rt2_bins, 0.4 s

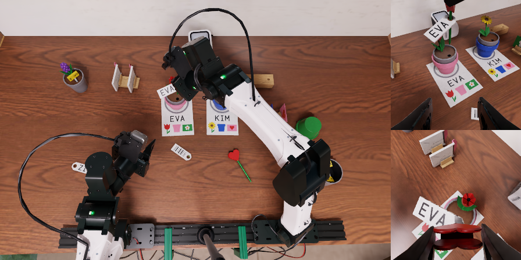R 430 71 231, 44 47 -77, 76 -64 4, 40. L 256 163 200, 80 -46 -39, -50 -86 -2, 41. Camera 32 51 926, 33 -3 -94, -2 -100 3

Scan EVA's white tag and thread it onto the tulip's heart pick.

0 131 130 111 124 134 128 255 132 142 135 123 123 141 139
